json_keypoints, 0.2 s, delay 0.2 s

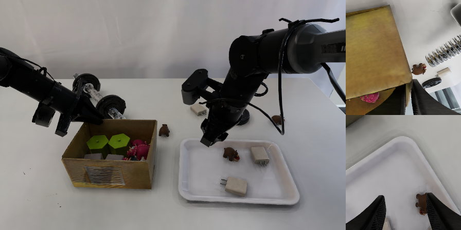R 388 -106 110, 29 15 -94, 82 -55 17, 46. L 458 183 95, 17 -66 -73, 96 -5 27, 6. Camera -8 -16 457, 80 1 -60, 0 -100 -1
{"right": {"points": [353.0, -124.1, 223.3, 361.5, -87.6, 104.6, 415.2, -123.8, 115.5]}, "left": {"points": [438.0, 262.7, 182.9, 470.8, 182.8, 98.5, 446.1, 184.2, 91.5]}}

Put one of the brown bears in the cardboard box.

{"right": {"points": [355.7, -164.4, 207.3, 369.9, -124.2, 90.5, 419.4, -165.5, 100.5]}, "left": {"points": [438.1, 262.5, 182.7, 468.6, 182.8, 97.7, 448.3, 184.0, 91.9]}}
